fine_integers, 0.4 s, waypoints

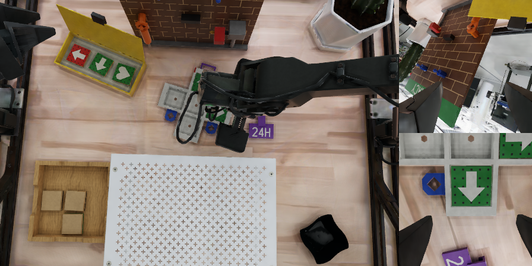R 36 -83 58, 5 17 -98, 97 -26 1, 75. L 128 259 267, 47 -74 -49, 63 67 -39, 53. Camera -116 -12 742, 14 0 -99, 3 -100 0
3564,-8332,5826,-24019,-18480,-2239,7482,12840,25933,26661,5816,21265,-8685,5297

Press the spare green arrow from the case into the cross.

2237,-11223,13177,-22303,-17568,-4026,7616,13843,25012,14680,6365,26077,-4574,5272
